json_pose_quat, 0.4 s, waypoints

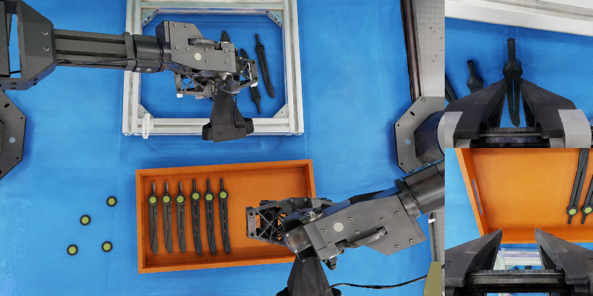R -143 -121 122, 12 -1 -99, -5 100 -2, 38. L 116 3 27, 16 6 -99, -18 98 3, 12. Camera -162 16 787, 19 -4 -98, 1 -100 4
{"right": {"position": [-0.143, -0.121, 0.122], "rotation": [0.061, -0.025, 0.998, -0.006], "gripper": 0.038}, "left": {"position": [0.116, 0.003, 0.027], "rotation": [0.083, -0.091, 0.992, 0.024], "gripper": 0.012}}

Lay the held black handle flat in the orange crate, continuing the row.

{"right": {"position": [-0.143, -0.120, 0.123], "rotation": [0.061, -0.025, 0.998, -0.007]}, "left": {"position": [0.117, -0.003, 0.103], "rotation": [0.080, -0.084, 0.993, 0.009], "gripper": 0.000}}
